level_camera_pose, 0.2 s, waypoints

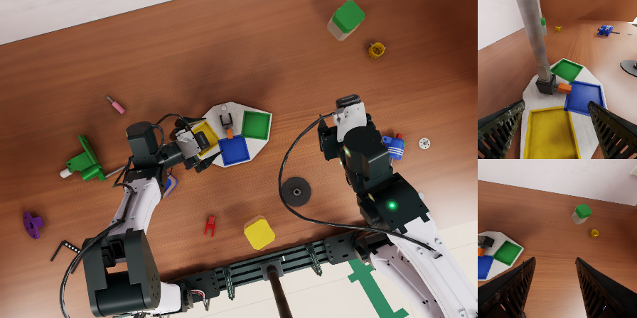R 212 694 124, -10 64 76, 95 -15 26, 60. L -72 837 95, 80 42 43, 47 3 -88, 93. Camera 888, 0 100 4, 100 0 0
R553674281490564576595485526060 L482709274580542543547503412093

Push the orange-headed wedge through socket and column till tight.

L482709274579542544547503412094
